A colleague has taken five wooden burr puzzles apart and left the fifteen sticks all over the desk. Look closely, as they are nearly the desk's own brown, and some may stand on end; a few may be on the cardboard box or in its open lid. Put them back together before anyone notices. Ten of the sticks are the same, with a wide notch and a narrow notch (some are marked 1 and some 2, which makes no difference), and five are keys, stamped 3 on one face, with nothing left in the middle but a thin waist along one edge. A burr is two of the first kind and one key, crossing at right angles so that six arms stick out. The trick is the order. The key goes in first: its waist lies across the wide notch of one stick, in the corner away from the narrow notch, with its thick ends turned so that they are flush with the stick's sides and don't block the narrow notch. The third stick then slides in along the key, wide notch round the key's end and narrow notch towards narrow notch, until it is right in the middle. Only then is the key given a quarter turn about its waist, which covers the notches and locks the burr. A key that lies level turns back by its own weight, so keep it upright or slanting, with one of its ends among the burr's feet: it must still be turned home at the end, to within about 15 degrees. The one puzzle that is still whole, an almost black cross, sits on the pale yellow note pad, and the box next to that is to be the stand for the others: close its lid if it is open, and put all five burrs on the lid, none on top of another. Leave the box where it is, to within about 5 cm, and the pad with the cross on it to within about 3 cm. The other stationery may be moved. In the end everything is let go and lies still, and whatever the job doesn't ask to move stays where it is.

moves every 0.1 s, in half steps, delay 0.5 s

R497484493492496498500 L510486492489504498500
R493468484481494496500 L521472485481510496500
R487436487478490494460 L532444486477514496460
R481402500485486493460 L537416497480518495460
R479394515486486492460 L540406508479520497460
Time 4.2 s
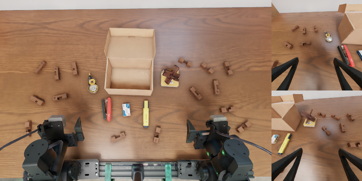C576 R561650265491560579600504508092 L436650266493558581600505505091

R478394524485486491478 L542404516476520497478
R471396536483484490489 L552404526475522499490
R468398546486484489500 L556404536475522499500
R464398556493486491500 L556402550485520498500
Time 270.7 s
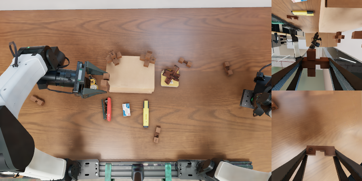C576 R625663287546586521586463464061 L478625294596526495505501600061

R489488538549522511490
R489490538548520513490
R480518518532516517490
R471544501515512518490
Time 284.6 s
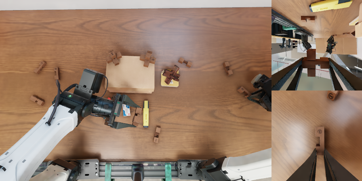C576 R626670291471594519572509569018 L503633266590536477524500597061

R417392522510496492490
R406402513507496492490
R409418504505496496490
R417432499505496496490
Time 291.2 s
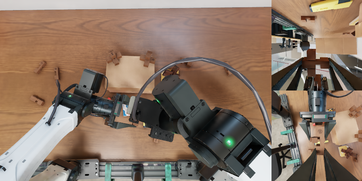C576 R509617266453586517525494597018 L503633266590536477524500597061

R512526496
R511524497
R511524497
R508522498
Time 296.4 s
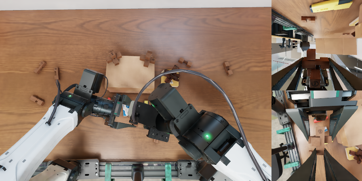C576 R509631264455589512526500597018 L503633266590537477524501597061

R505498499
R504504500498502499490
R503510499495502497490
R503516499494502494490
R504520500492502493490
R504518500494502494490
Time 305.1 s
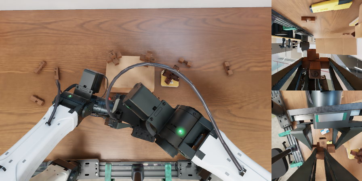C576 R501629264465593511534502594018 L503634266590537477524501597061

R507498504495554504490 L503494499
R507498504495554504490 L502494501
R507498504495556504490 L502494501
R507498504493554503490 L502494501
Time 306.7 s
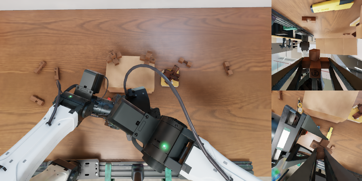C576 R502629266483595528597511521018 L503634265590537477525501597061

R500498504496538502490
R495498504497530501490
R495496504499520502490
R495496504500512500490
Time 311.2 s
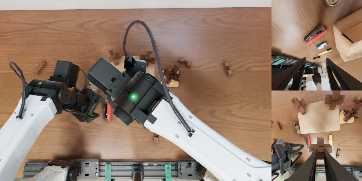C576 R496623287494595531599510489018 L468649276542591497550480584052

R500526570499490495490 L434528516518504544500
R504538568497492493490 L427528521522504548500
R503534546496494495490 L418528523524502554500
R499526525495494497490 L414526523523500556500
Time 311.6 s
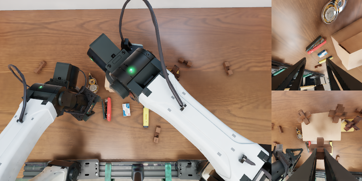C576 R495623300494595532599509493018 L462653279529596506554479582052

R494514510496494500490 L412522522522498557500
R490510508 L411518519522498557500
R492514505 L413512517520496559500
R492516505 L412508515520494559500
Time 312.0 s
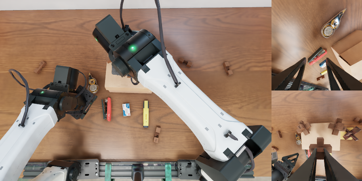C576 R497626310496594533600506495018 L454656283512598518558478579052

R496516502 L413504513520492559500
R497510501 L413500508518490560500
L415496502518488560500
L417496499518486560500
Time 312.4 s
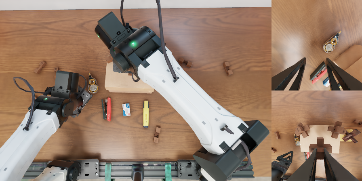C576 R497626311496594533600506496018 L444660288490594532560480577052

L417496490516484559500
L420498485513482559500
L422498479513478559500
L423498472513476557500
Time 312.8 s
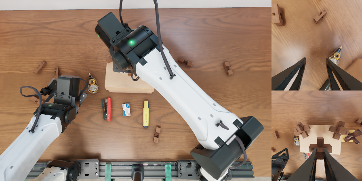C576 R496628312495595531600506497018 L434660292468584544560482578052

L425498462509476555500
L427502454506476552500
L430514449497480547500
L434522444487482541500
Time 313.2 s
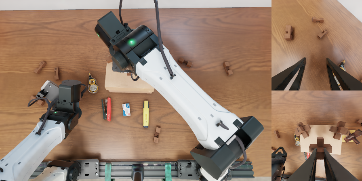C576 R496628312495595531600506497018 L425660294447566553558482580052

L445522448480486533500
L455520454477488526500
L463518461479488520500
L466518463481488516500
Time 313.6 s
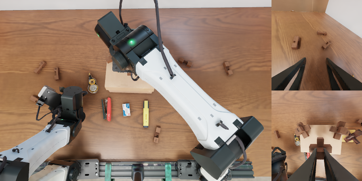C576 R496628312495595531600506497018 L417660293432546556554480582052

L470514465485488514500
L472512469486490512500
L472512469486490512500
L474512470486490512500
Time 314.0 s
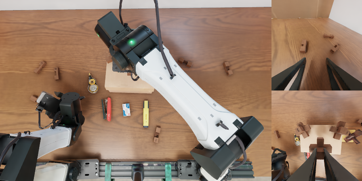C576 R496628312495595531600506497018 L411663288425542551552489585052

L474514470486490512500
L479510473487492511500
L480506474487492511500
L485502479489494510500
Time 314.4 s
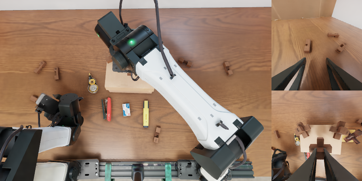C576 R496628312495595531600506497018 L409665286423543548550493586052

L485502479489494510500
L485502479489494510500
L485502479490492508500
L490502482493494508500
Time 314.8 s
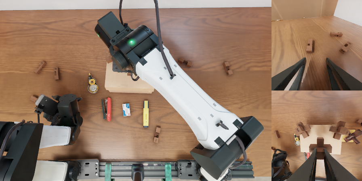C576 R496628312495595531600506497018 L408666285422543546549495587052

L493500489496496507500
L495500492
hold
hold
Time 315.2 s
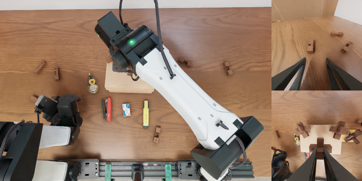C576 R496628312495595531600506497018 L407667284421543545548498587052

hold
hold
hold
hold
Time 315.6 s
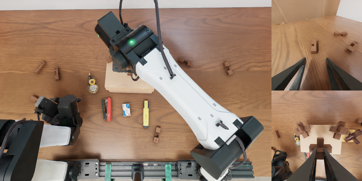C576 R496628312495595531600506497018 L406667282419541542547502588052

R499518506498500496490
R497532510496500495490
R496540511494500494490
R497526510
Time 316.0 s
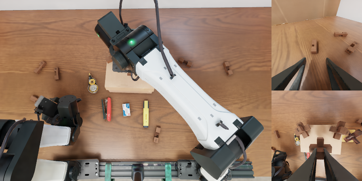C576 R496628312495595531600506497018 L406666282419541542547502588052

R497516512499500497490
R497510512501500498490
R498512511499500497490
R499514509
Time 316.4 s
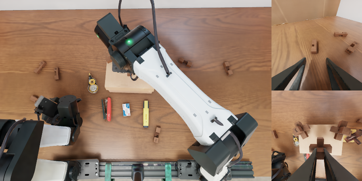C576 R496632312498596528600503497018 L406667282419541542547502588052

R499512509499500497490
R500512507
R500512507499500497490
R501512505
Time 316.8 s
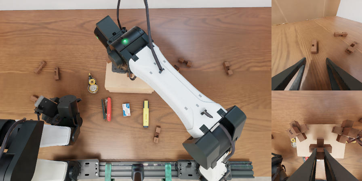C576 R495636313499596526600502497018 L406667282419541542547501588052

R501510505
R503510502
R503510502
R502510501
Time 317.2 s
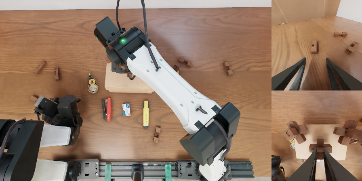C576 R495637314500597525600501497018 L406667282419541542547501588052

R503510502
R503510502
R503510502
R502510501
R502510501
R502508501
R502508501
R502508501
R502508501
R502508501
R503508499
R503508499
R503508499
R503508499
R503504499
R500500500
R500500500500500500528
R500500500500500500528
R501498498500500500521
R496490495
R496490495
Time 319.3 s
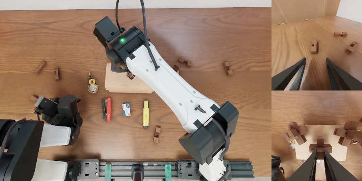C576 R495638314500597526600501497018 L406667282419541542547501588052

R496490495
R496490495
R497476493503500507500
R497460493507500509500
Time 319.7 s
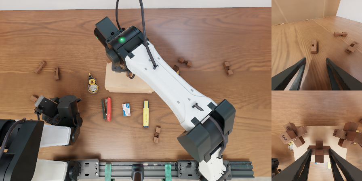C576 R495639315502597525600499496044 L406667282419541542547501588052

R498438492512498512500
R499416490516498516500
R500394488519498519500
R499380490522498522500
R512390496513488517500
R522404502504476512500
R537422520500468512508
R541434536501462514508
R549458539499456513500
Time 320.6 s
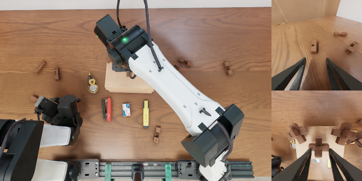C576 R496632314498595530600503497044 L406667282419541542547501588052

R549474539497450512500
R526484523498458511500
R526488523499458513500
R531488526501458517500
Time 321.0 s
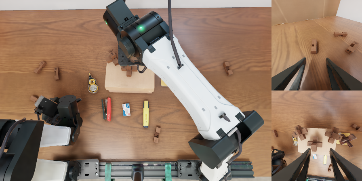C576 R503624318493596528600505506052 L406667282419541542547501588052

R526486523504462516500
R539490528507462516500
R538496530508458519500
R534502525508460519500
